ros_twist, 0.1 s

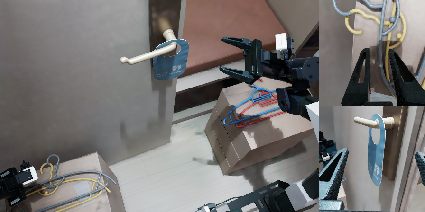R 381 -215 568, 48 84 25, 87 -49 0, 82. L 375 432 197, 19 -34 -92, -98 -10 -17, 21. Camera 78 87 1119, 39 -16 -91, -38 -93 0

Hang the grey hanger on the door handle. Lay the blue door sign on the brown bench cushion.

right_twist: {linear: {x: 0.013, y: 0.000, z: -0.013}, angular: {x: -0.01, y: 0.06, z: 0.10}}
right_gripper: {position: 0.080}
left_twist: {linear: {x: 0.006, y: 0.008, z: -0.029}, angular: {x: -0.04, y: 0.03, z: -0.07}}
left_gripper: {position: 0.021}
